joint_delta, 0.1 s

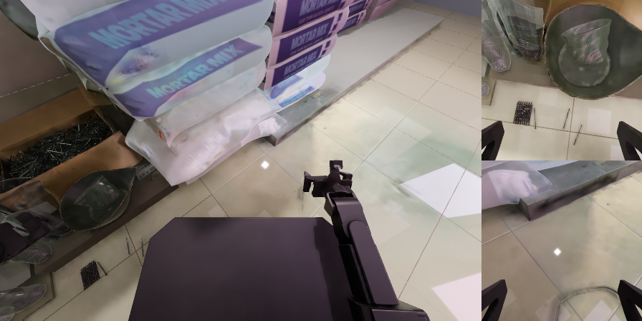R joints 20 8 -3 -109 -1 -1 31, 454 -267 263, 85 -8 -52, -2 -99 13, 99. L joints -34 -21 52 118 35 17 -72, 239 564 352, 37 41 -83, 74 -68 -1, 99. Torso joints 329. Base. Camera 220 23 770, 50 0 -87, 0 -100 0

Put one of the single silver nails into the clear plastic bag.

B504498497
